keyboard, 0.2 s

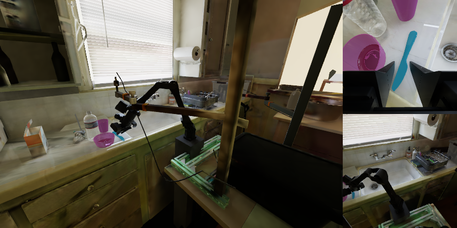R -344 433 797, -57 82 7, 42 22 88, 33. Camera 643, 0 35 94, 100 -1 0

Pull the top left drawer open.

> d18 r5 s18 i5 q12 l1 x1
